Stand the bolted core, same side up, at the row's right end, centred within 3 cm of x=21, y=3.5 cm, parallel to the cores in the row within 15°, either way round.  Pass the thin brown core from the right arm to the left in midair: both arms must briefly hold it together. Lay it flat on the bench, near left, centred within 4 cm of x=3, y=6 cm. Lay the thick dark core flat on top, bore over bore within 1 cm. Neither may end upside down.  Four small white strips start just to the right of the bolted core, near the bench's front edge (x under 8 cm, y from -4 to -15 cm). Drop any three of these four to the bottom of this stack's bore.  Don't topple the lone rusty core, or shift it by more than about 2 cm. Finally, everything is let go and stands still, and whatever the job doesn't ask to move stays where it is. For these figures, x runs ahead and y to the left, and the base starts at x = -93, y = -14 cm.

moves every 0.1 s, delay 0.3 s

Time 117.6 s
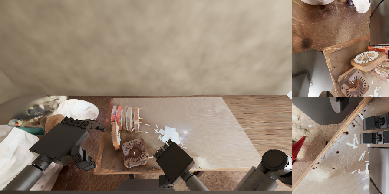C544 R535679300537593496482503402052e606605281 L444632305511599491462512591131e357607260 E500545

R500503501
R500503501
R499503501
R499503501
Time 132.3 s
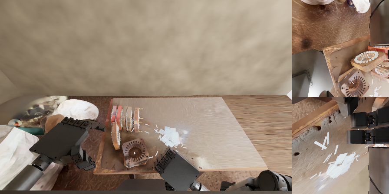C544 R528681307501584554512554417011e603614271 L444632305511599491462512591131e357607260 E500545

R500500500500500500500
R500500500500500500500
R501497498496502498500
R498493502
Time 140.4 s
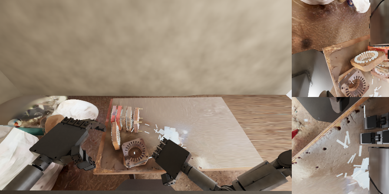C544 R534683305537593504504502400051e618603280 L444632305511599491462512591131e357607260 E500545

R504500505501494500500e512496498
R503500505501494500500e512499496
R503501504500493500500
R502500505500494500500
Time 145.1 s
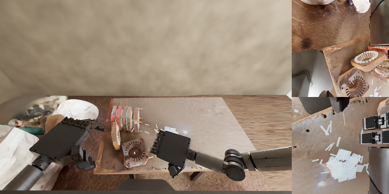C544 R529669310523596514531506405051e631596280 L444632305511599491462512591131e357607260 E500545

R498506498497516500500e476509502
R507512497497517497500e476508501
R515516495497517493500e476508500
R521518492498515491500e478507500
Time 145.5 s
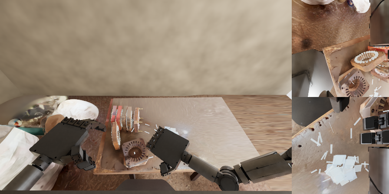C544 R523666310516598507510505401051e622599282 L444632305511599491462512591131e357607260 E500545

R524517492498512490500e481505499
R523515492499509489500e485504499
R519511493500507491500e488504499
R511506495500504495500e493502499
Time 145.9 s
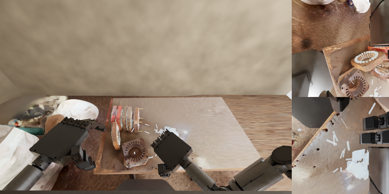C544 R530673309527596498486502401051e613602282 L444632305511599491462512591131e357607260 E500545

R503502498e498501500
hold
hold
hold
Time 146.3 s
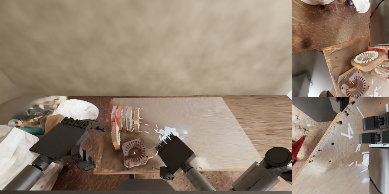C544 R537677307537593495477504403051e609603282 L444632305511599491462512591131e357607260 E500545

hold
R500496500
R500491500
R491477500
R481465500
R478473500
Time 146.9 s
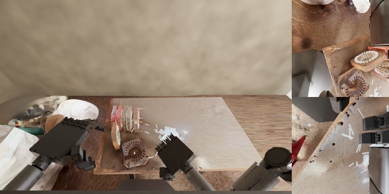C544 R537676306537593495478503403051e608603282 L444632305511599491462512591131e357607260 E500545

R482486499e490503497
R491495500e497505495
R497499499
hold
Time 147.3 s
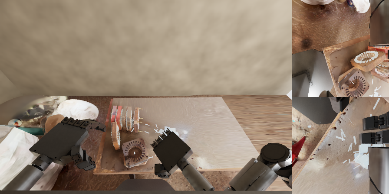C544 R530665306537593495477504403051e604601284 L444632305511599491462512591131e357607260 E500545

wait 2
R503505499
R507509497
R510511497499501500500
R510512497
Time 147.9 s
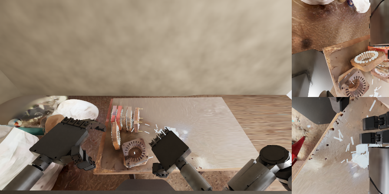C544 R529664306537593495477504403051e604602283 L444632305511599491462512591131e357607260 E500545

R509511497
R509511497
R507508498
R506509497
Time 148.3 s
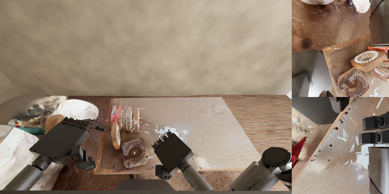C544 R532668305537593494477503403051e606603282 L444632305511599491462512591131e357607260 E500545

R506511497
R507512496
R507512496
R507513496
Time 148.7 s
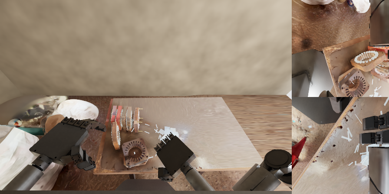C544 R535672304536593494476503403051e608605281 L444632305511599491462512591131e357607260 E500545

R506510497
R504510499
R502511500
R502508500
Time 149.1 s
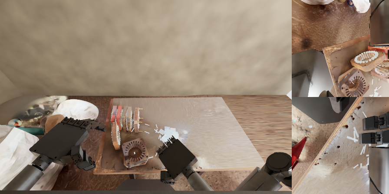C544 R538677302537593494476503403051e610606279 L444632305511599491462512591131e357607260 E500545

R500506500
R498506500
R496503501
R494501501
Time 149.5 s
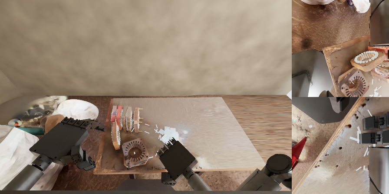C544 R539681302537593494476503403051e610607278 L444632305511599491462512591131e357607260 E500545

R493500501
R494500501
R495500501
R495500501
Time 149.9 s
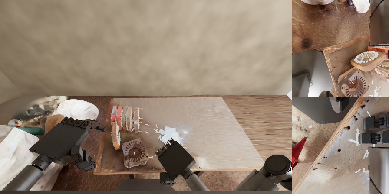C544 R537682302537593494477503403051e608608278 L444632305511599491462512591131e357607260 E500545

R497496500
R499493500
R500490502
R500488504
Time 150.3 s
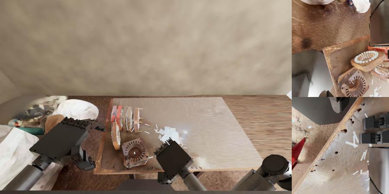C544 R535682303537593494477503403051e606607278 L444632305511599491462512591131e357607260 E500545

R500493504
R500498501
hold
hold
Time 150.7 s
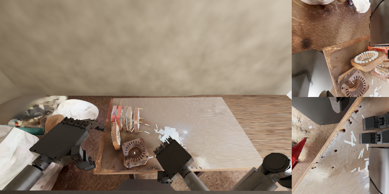C544 R535678303537593494477502403051e607607279 L444632305511599491462512591131e357607260 E500545

R500502502500501500500
R499503503
R499504503
R499503503501501499500
R499503503
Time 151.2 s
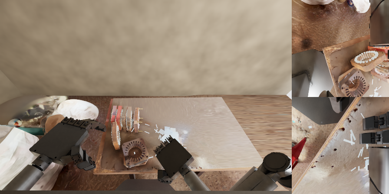C544 R535678304537593493476503403051e607606279 L444632305511599491462512591131e357607260 E500545

R499502502
R500502502
R499503501
R499503501
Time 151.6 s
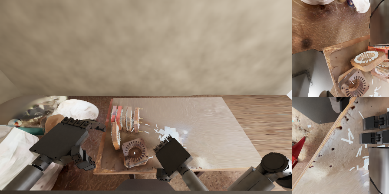C544 R534679305538592494475504403051e605606279 L444632305511599491462512591131e357607260 E500545

R499502501
R500502501
hold
R500502500
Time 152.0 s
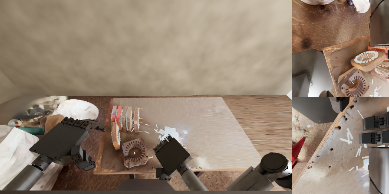C544 R534680306537593494475504403051e605607279 L444632305511599491462512591131e357607260 E500545

R500502501
R499502501
R499502501
R499502501
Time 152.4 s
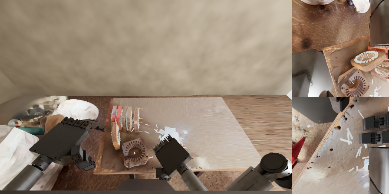C544 R534681307538593494475504403051e605607279 L444632305511599491462512591131e357607260 E500545

R500503501
R500502500
hold
hold
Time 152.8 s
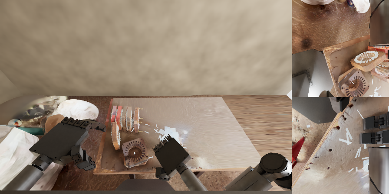C544 R534682307537593494475504403051e605607279 L444632305511599491462512591131e357607260 E500545

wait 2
R501501500
R502501500
R502500499
hold
R502501500
R503501500
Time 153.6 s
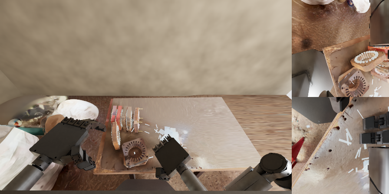C544 R534682307537593494475504403051e605607279 L444632305511599491462512591131e357607260 E500545

R503501500
hold
R502500500
R503501500
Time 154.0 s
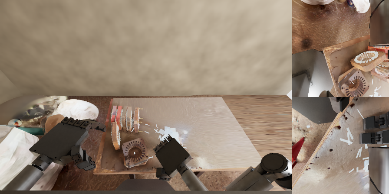C544 R535682307537593494475504403051e605607279 L444632305511599491462512591131e357607260 E500545

R502501500
hold
hold
hold
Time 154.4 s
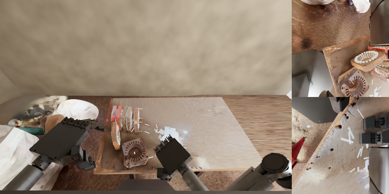C544 R535682307537593494475504403051e606607279 L444632305511599491462512591131e357607260 E500545

hold
R500500500
R499500500
R498501500
R498500501
R497500500
R497500501
R497500501
R497501500
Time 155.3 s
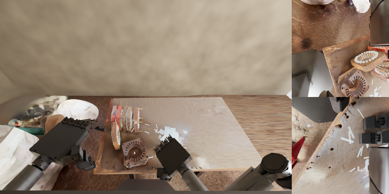C544 R535682307538592494475504403051e605607279 L444632305511599491462512591131e357607260 E500545

hold
R498500500
R498500500
R498501500
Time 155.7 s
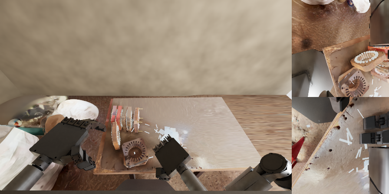C544 R534682307538592494475504403051e605607279 L444632305511599491462512591131e357607260 E500545

R498501500
hold
hold
hold
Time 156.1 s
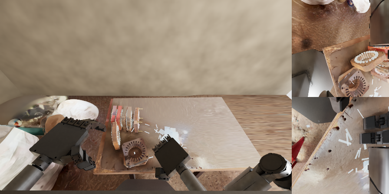C544 R534682307538592494475504403051e604607279 L444632305511599491462512591131e357607260 E500545

hold
R500500497500496500500
R501500494500493501500
R503500494500493500500
R503501495500494500500
R502501495500494500500
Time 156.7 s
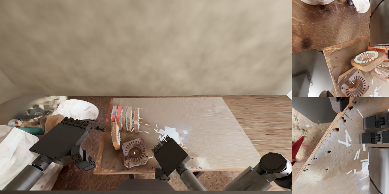C544 R533682306537593496479504402051e605606279 L444632305511599491462512591131e357607260 E500545

R502501495500494499500
R502500496500495500500
R501500496500496500500
R501500497500496500500
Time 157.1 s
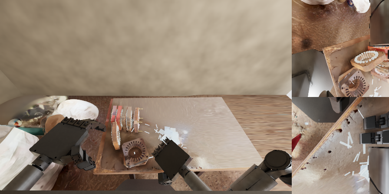C544 R534682304538593500488504401051e609605281 L444632305511599491462512591131e357607260 E500545

R501500497499496500500
R501501498
R501501498e505503496
R500500498500499500500e506504495
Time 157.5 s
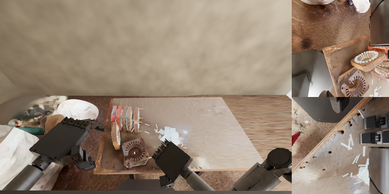C544 R534682302537593502495504400051e611604281 L444632305511599491462512591131e357607260 E500545

R500501497
R500500498500499500500
R500500498
R501500498501499500500
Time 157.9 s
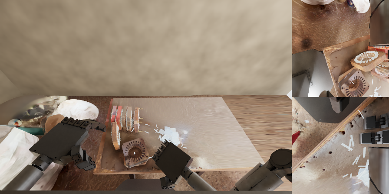C544 R534682301538593502497504400051e613604281 L444632305511599491462512591131e357607260 E500545

R501500497
R500501497500499500500
R500501497
R500500498500499500500
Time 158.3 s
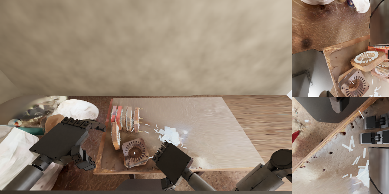C544 R534682300538593503498504400051e613604281 L444632305511599491462512591131e357607260 E500545

R500500498
R500500498500499500500
hold
hold
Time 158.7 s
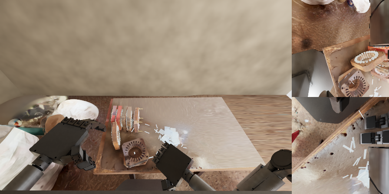C544 R534682299538593504499504400051e613604280 L444632305511599491462512591131e357607260 E500545

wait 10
R500497500
R500495500
R500491500
R500488500
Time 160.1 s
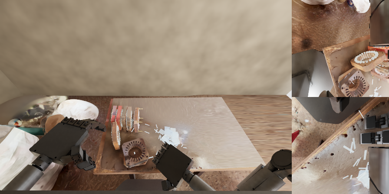C544 R534682298538593504500504400051e614604280 L444632305511599491462512591131e357607260 E500545

R496494502506498504500
R493501504512495508500
R494505503514494508507
R494505502514494508507
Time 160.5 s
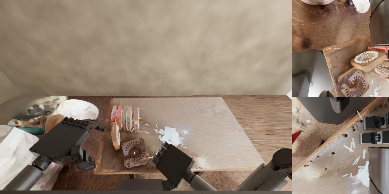C544 R534679298536593505501505400051e614604281 L444632305511599491462512591131e357607260 E500545

R494506501514494508505
R494507501514494508500
R494507500514494508500
R494507498514494508500
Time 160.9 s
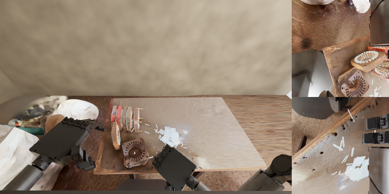C544 R531680300523593527507526404060e613608277 L444632305511599491462512591131e357607260 E500545

R496505498508496505500
R496505498507496504507
R495505499510496506507
R496505498509496505500
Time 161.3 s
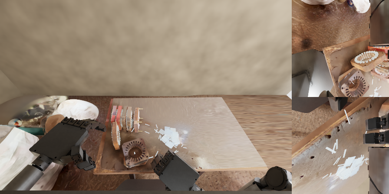C544 R529683300510588546511545411062e607614270 L444632305511599491462512591131e357607260 E500545

R498505498504498502500
R499505500
R499505501
R500505501
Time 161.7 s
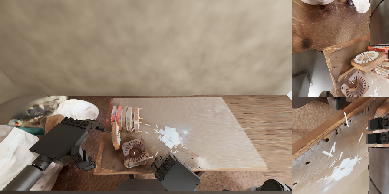C544 R527685300502583556512555417069e603619263 L444632305511599491462512591131e357607260 E500545

R500503502
R500501503
R500500504
R500500503
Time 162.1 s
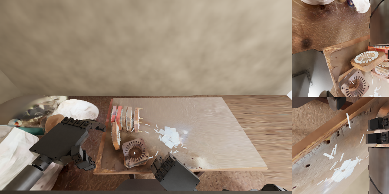C544 R527686301501583556512556418069e601620261 L444632305511599491462512591131e357607260 E500545

R500500503
R500500503
R500501503
hold
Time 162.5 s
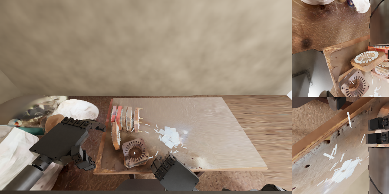C544 R527687301501583556512555418069e601620260 L444632305511599491462512591131e357607260 E500545

R500500502500500500489
R500500502500500500489
R500500502
R500500502
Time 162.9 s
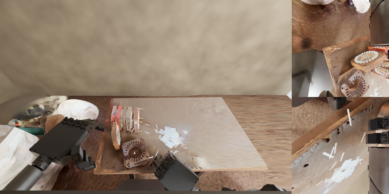C544 R527687302501583556512555418067e601620260 L444632305511599491462512591131e357607260 E500545

R500500503
R500500503
hold
R501500501500500500488
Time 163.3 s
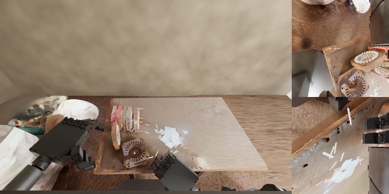C544 R527687303501583556512555417060e601620261 L444632305511599491462512591131e357607260 E500545

R501500501500500500488
R501500501500500500495
hold
hold
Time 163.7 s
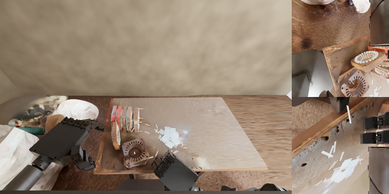C544 R527687304501583556512555417051e601620261 L444632305511599491462512591131e357607260 E500545

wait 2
R499500501
R498500502
R498499502
R499497501
R500497500501500500490
R500498500500500500490
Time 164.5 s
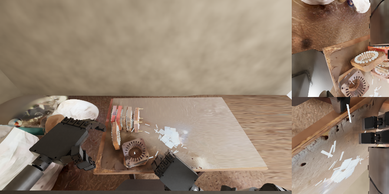C544 R527687304501583556512555417048e601620261 L444632305511599491462512591131e357607260 E500545

R500498500500500500488
R500497500500500500492
R500498501500500500491
R500497503500500500493
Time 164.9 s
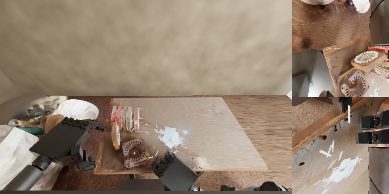C544 R527686304501583556512555417036e601619262 L444632305511599491462512591131e357607260 E500545

R500497503
R500496504
R500497504
R501498504
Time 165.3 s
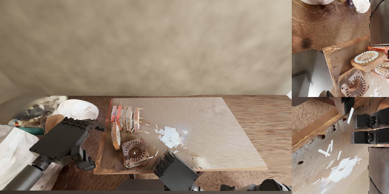C544 R527685304501583555513555417025e602618264 L444632305511599491462512591131e357607260 E500545

R501499503
R500499503
R500499502
hold
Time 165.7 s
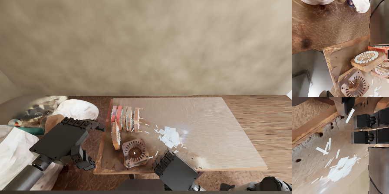C544 R526684305500584555513554417025e602618265 L444632305511599491462512591131e357607261 E500545

hold
hold
R501500500
R501499499
